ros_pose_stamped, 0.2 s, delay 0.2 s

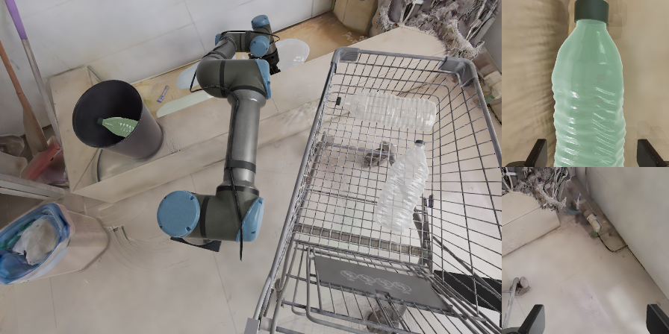R 373 -529 845, 48 0 -88, 3 -100 1, 88. L 740 406 46, -37 -27 -89, 70 54 -46, 80. Camera -16 198 1360, 23 17 -96, 24 -96 -11
right_pose: {position: {x: 0.3725, y: -0.5294, z: 0.8449}, orientation: {x: 0.969, y: 0.015, z: 0.246, w: 0.003}}
right_gripper: {position: 0.0876}
left_pose: {position: {x: 0.7402, y: 0.4059, z: 0.0455}, orientation: {x: -0.431, y: -0.871, z: 0.211, w: 0.108}}
left_gripper: {position: 0.0803}

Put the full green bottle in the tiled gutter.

left_pose: {position: {x: 0.7514, y: 0.4134, z: 0.1295}, orientation: {x: -0.431, y: -0.871, z: 0.210, w: 0.107}}
left_gripper: {position: 0.0805}
